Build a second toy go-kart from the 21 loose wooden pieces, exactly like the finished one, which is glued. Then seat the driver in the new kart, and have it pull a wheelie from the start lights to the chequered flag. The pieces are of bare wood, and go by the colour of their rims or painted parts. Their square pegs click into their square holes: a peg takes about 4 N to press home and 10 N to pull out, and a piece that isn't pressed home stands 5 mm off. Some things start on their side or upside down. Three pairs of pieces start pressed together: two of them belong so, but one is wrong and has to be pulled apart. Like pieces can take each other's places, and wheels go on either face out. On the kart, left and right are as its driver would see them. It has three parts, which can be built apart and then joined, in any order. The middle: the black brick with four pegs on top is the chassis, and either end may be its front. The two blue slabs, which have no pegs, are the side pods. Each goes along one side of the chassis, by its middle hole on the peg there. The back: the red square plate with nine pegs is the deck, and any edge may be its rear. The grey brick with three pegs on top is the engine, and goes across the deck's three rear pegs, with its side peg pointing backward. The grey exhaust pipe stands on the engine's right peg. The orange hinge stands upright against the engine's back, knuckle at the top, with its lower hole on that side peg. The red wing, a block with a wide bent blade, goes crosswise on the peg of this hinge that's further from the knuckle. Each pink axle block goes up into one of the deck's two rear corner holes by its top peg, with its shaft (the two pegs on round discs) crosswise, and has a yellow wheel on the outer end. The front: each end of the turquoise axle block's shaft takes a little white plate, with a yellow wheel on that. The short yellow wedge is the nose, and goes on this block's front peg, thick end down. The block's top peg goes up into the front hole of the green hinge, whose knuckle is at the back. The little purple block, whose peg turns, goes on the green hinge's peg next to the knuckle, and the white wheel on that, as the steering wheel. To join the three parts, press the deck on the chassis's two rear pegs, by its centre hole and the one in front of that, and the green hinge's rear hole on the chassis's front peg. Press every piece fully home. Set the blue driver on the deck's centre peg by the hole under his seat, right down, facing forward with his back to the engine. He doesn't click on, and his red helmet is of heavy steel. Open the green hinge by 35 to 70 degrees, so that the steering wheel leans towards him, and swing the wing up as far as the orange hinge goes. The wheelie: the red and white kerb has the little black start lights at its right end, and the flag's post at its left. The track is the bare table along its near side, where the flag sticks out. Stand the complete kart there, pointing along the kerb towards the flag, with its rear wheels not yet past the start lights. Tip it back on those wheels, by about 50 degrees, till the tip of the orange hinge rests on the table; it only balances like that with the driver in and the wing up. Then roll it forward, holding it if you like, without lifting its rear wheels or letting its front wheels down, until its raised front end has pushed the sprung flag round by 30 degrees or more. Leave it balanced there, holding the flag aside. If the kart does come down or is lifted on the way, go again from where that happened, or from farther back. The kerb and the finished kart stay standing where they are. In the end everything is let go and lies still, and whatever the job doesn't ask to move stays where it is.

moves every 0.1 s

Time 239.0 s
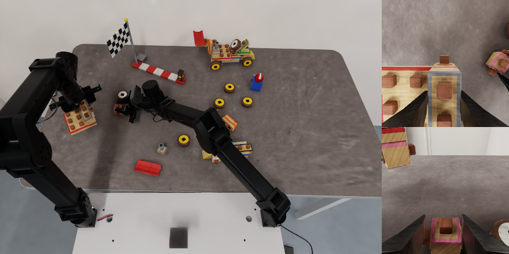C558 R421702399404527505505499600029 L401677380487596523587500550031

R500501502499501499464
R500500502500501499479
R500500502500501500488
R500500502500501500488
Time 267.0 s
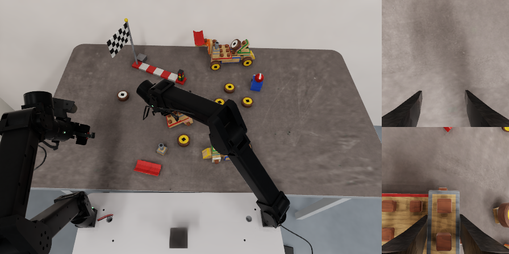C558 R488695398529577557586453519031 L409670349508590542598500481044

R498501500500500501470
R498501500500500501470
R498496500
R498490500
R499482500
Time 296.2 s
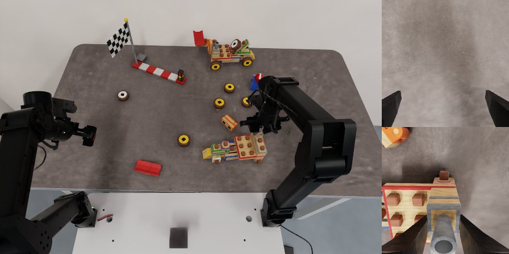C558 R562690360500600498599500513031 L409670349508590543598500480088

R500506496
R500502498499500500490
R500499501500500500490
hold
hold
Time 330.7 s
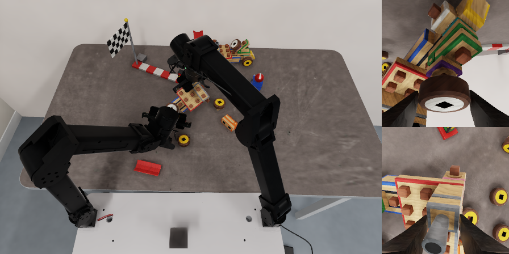C558 R503667401502592540579474556032 L483680382515548586403491522051

R499500499499500500490 L499494497
R499500498 L499494496
R499501498 L500496496
R498501498 L500495496
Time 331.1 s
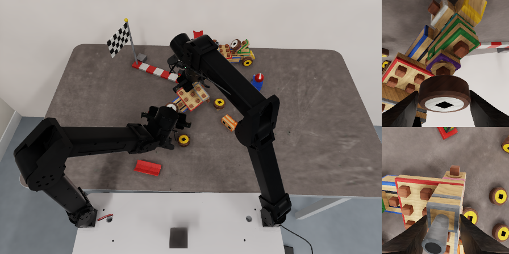C558 R503667401502592540578474556032 L483678380515548586403491522051

R498500498 L500494496
R498501498 L499495497
L500498498
hold
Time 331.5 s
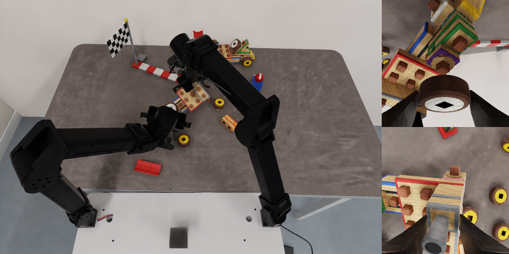C558 R503667401503592539578474556032 L483676379515548587403491522051

hold
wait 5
L501501501502502502490
L501503501505503503490
L501505503504502503490
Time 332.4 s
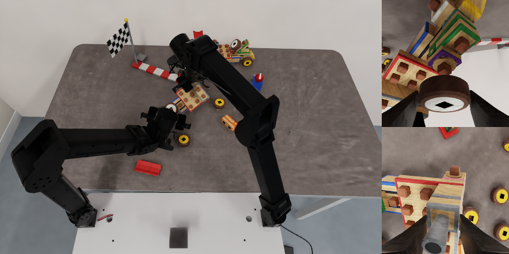C558 R502667400502592539579474556032 L483677379516546588403489523051

L502505504
L501505505
L501505505
L500504504
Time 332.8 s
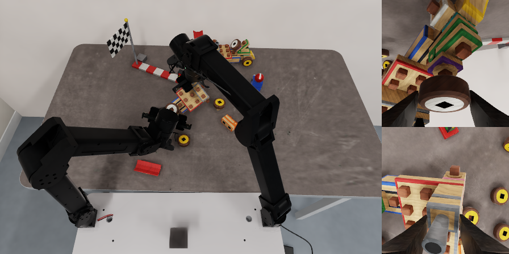C558 R502667400502592539579474556032 L483679381515545588403488523051

L501502502
hold
hold
hold
hold
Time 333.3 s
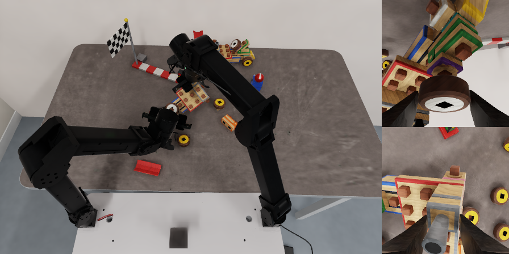C558 R502667400502592539579474556032 L483679381515545588403488523051

hold
hold
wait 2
L499500500
L497500499
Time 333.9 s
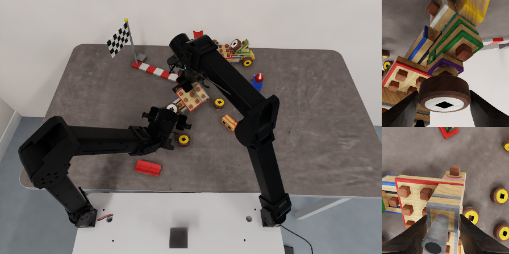C558 R502667400502592539579474556032 L483680381516545588404487524051

L498502500
L499502501
L500502501
L500502501499500501490
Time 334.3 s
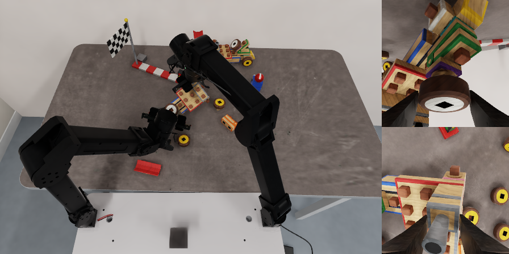C558 R502667400502592539579474556032 L483681381516545588404487524051

L501502502
L500502502
L499503501
L499504501
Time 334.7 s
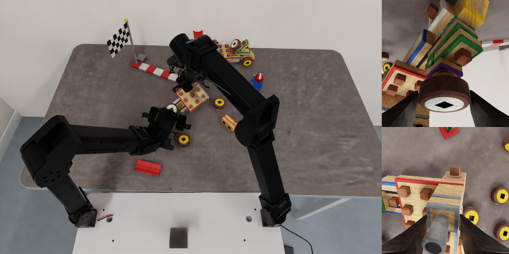C558 R502668400502592539579474556032 L483681382516545588404487524051

L500503501
hold
hold
hold
R499499499500499501490 L499502500
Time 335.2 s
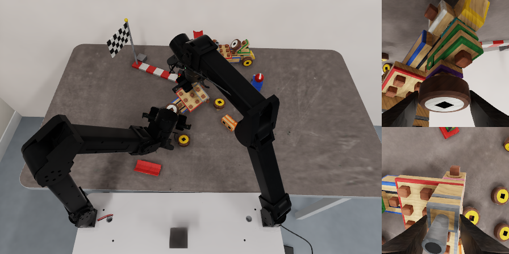C558 R502668400502592539579474556032 L483682382516546588404487524051

R498499498499499502490 L499504501499500500490
R494497493497497504490 L497510500497500501490
R491496489496496505490 L494515499496500503490
R488495486495495506490 L493518498495500504490
